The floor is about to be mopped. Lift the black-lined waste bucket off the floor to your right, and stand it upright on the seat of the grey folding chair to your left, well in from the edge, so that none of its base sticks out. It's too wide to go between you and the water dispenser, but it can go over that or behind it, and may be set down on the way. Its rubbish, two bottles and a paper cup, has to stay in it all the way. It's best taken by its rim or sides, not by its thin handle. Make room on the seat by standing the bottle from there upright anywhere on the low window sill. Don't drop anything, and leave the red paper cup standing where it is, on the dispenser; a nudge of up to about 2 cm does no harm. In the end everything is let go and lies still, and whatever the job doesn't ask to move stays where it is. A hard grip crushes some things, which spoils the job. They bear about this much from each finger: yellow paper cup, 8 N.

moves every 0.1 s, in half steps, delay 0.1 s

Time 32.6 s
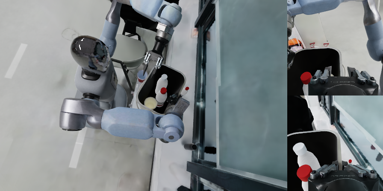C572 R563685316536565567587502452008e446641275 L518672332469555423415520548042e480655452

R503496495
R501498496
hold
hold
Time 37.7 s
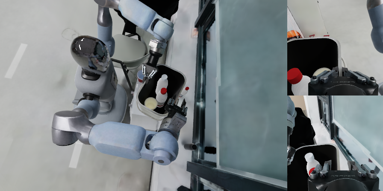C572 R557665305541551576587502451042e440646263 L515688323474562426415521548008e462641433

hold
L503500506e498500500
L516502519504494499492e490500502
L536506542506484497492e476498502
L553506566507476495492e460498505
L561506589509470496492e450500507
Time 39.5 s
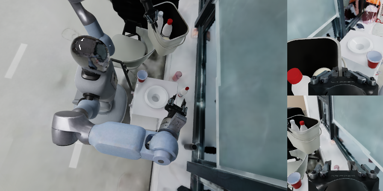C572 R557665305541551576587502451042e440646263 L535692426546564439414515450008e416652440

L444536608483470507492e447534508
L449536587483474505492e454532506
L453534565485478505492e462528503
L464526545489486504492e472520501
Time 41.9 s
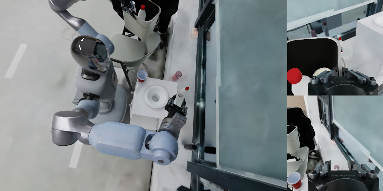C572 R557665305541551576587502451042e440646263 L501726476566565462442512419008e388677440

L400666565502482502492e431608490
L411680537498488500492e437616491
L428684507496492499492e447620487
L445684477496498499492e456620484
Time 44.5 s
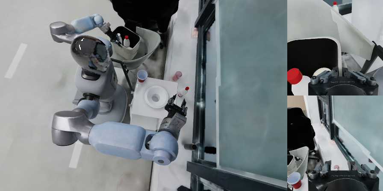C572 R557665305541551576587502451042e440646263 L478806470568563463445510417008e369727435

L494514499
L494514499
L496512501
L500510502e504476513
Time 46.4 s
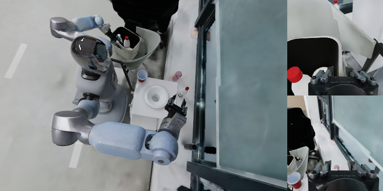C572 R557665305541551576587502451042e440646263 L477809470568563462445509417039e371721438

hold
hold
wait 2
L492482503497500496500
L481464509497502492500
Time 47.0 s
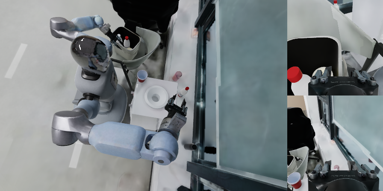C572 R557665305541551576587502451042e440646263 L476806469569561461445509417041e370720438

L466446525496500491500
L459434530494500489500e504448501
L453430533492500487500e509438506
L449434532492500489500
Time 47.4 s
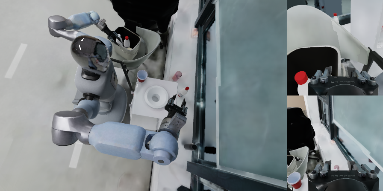C572 R557665305541551576587502451042e440646263 L469792473574552456445509417041e371715437

L469464522497500494500
L488490514e502488502
L499498504e503490506
hold
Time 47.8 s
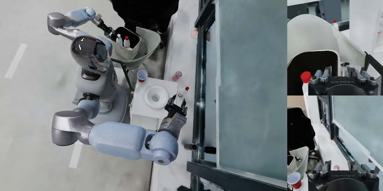C572 R557665305541551576587502451042e440646263 L466789475575550456445509417041e371711437

hold
hold
hold
hold
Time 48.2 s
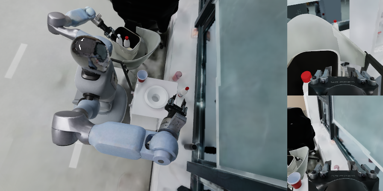C572 R557665305541551576587502451042e440646263 L466789475575550456445510417041e371711438

hold
hold
hold
hold
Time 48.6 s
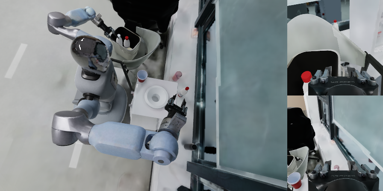C572 R557665305541551576587502451042e440646263 L466789475575550456445510417041e371711438

hold
hold
hold
hold
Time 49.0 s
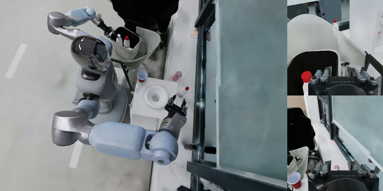C572 R557665305541551576587502451042e440646263 L466789475575550456445510417041e371711438

done
